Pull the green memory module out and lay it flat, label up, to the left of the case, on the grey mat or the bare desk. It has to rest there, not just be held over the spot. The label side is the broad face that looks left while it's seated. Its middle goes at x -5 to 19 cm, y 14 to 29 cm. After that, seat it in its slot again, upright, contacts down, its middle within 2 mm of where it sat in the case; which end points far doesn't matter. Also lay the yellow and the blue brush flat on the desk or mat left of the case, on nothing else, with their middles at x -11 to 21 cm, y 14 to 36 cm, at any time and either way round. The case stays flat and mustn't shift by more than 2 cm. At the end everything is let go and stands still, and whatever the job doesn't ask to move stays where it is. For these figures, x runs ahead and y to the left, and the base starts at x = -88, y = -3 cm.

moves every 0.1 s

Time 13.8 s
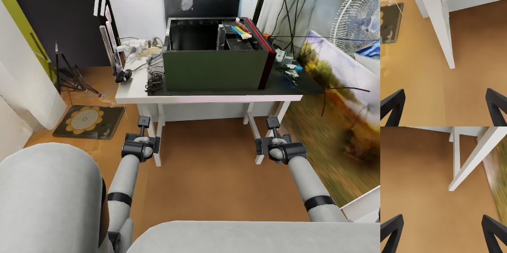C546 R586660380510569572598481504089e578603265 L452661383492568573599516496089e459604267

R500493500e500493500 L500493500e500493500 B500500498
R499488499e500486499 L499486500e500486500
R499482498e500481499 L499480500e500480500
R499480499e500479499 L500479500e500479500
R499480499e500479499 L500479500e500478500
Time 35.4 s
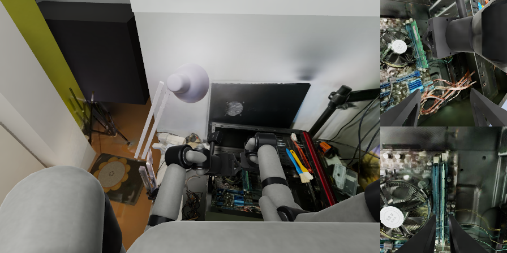C546 R563686357504598521599499487014e552607275 L539651338573563526568435466055e476615252

R500511498
R499509500
R500508503
R500509500
R500507500500501501500
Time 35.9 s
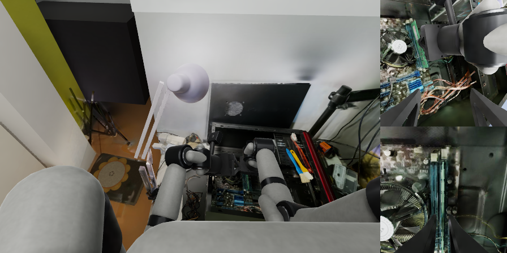C546 R564692356504598521599499487014e552606277 L539651338573563526568435466055e476615252

R500505500
R499504501
R498505501
R499505500
R500503500500500500485
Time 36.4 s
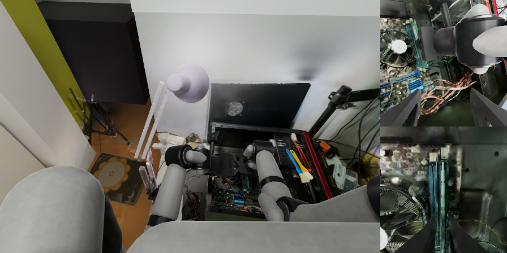C546 R563695356503598521599500486008e552605279 L539651338573563526568435466055e476615252

R500500500500500499485
hold
hold
hold
hold
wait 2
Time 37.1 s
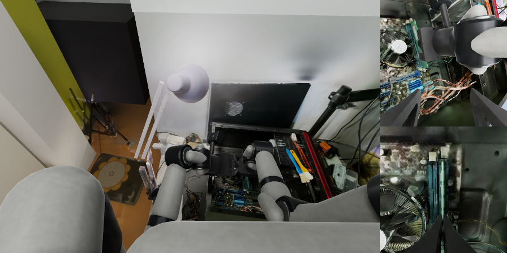C546 R563695356504598521599499486001e552605279 L539651338573563526568435466055e476615252

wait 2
R500495500
R500491500
R500483500501500501499
R500478499501499501499
R498469497504498503499
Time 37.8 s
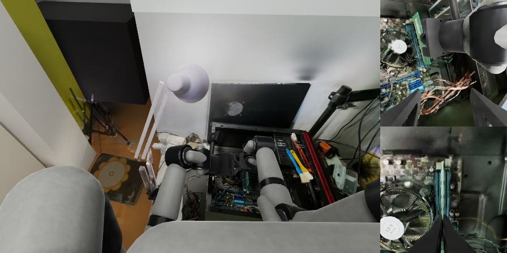C546 R562686359503597526599501487001e551607275 L539651338573563526568435466054e476615252

R499463493506498505499
R497466488507497509499
R494471486508496512499
R492479486507494513499
R490485486507493513499
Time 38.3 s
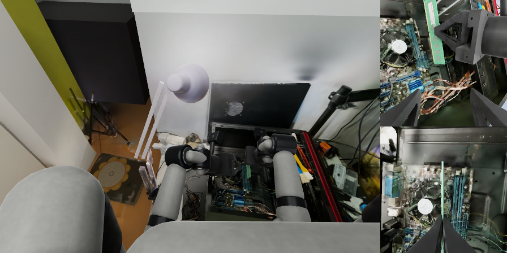C546 R559669358483589542598521495001e556613260 L539651338573563526568435466054e476615252

R489486487507493513499
R490485489507493514499
R492483492508494514499
R495482493509494513498
R491482492509494513498
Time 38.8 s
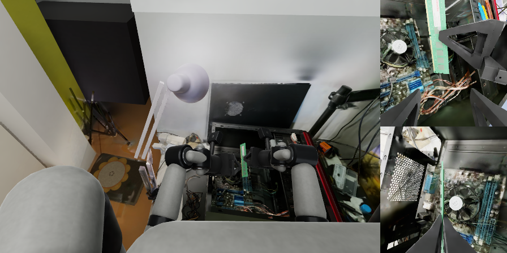C546 R553660354456574552589545511002e562615250 L539651338573563526568435466054e476615252

R492484492508494513498
R489483492507494512498
R488482491506494511498
R484482491503495509498
R484484491501496507498
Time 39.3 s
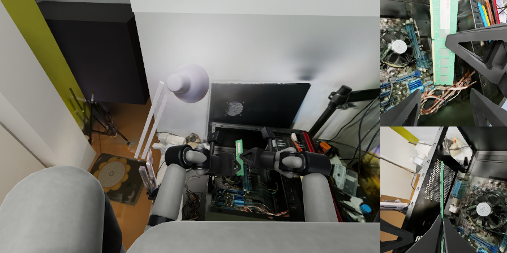C546 R546651351440558555578558524002e564616244 L539651338573563526568435466054e476615252

R485487492500497506498
R489492492498498504498
R493497493498498503498
R495498496e505498499
R497499496
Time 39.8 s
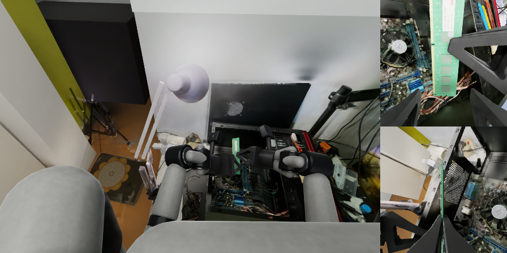C546 R543648350435554554573563526002e564616244 L539651338573563526568435466054e476615252

R500501497
R500501498
R500501498
R500500498
hold
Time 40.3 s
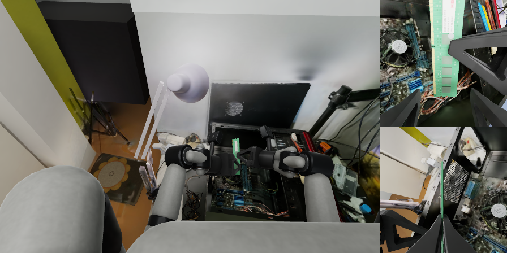C546 R543648350435554553574563526002e565616243 L539651338573563526568435466054e476615252

hold
hold
R496497498
R493495496
R491494495
R492494494
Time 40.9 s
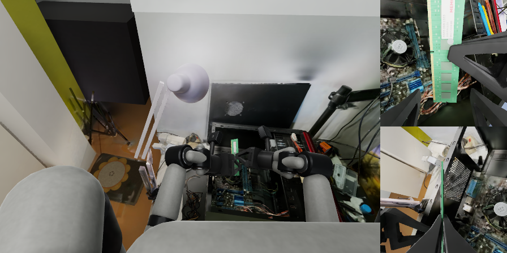C546 R541647348435555553574562526002e564616242 L539651338573563526568435466054e476615252

R493494495
R493494496
R495496498
R497498499
hold
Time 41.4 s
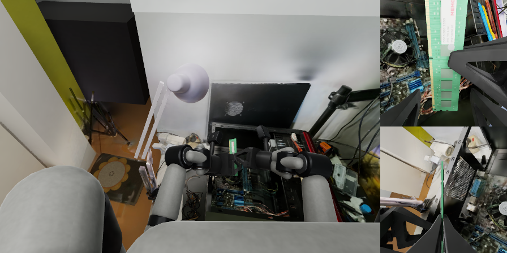C546 R539646347435555553574562527002e563616242 L539651338573563526568435466054e476615252

R499499499
hold
hold
hold
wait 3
L500499500500500500461
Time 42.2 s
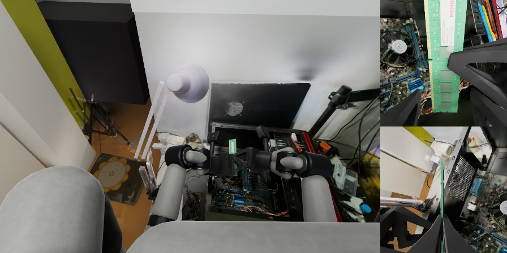C546 R539646347435555553574562526002e563616242 L539651338573563526568435466054e476615252

L500499500500500500461
L500499500500500500477
L500499500500500500488
L501499499500500500488
L500499500500500500488
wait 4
R500499500500500500518
R500499500500500500518
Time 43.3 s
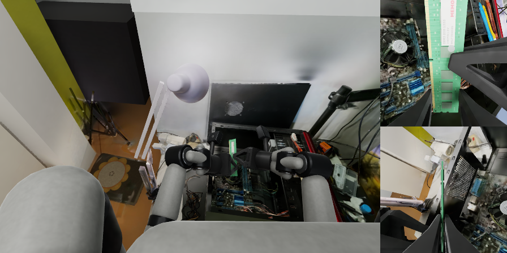C546 R539646347435555553574562526011e563616242 L538651338573563526568435466029e476615252

R500499500500500500514
hold
hold
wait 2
R506494497
R511488494
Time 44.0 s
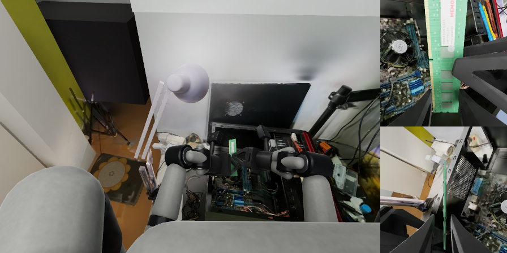C546 R539645347435555552573563526018e563616241 L538651338573563526568435466029e476615252

R516484493 L492500500500499502490
R517485492 L483500500501498505490
R514489493 L466501500501495510490
R509492495 L456503499501494513490
R504496497e512497498 L448505498501493516490e486500489
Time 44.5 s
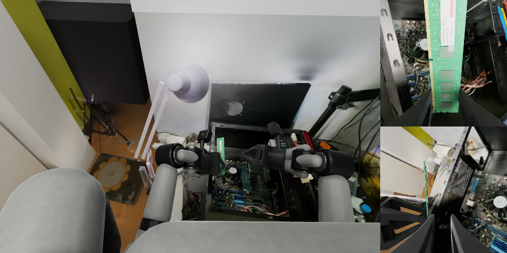C546 R545638344434554553573563526018e565616240 L525651339561572533579446470029e473616250

R503499499e512497498 L445505497501493517490
R504501501 L448509494499493517490
R505501503 L452514490498493517490
R505500503 L458523485495493517490
R505500503 L462528482492494517490
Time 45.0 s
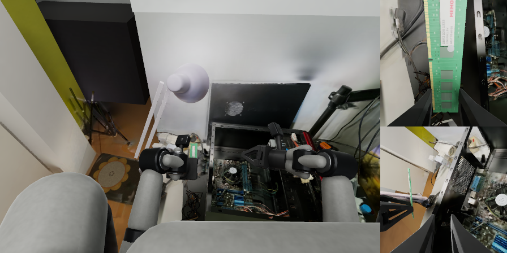C546 R545638343434554552573563526018e568616240 L500657336533587537594472481029e469616245

R503500502 L469532478491494516490
Re511497499 L471535477490493516490e516501489
Re512496499 L475537475488494514490e519501493
L481536476487495510490
R501498501 L486535480485496508490
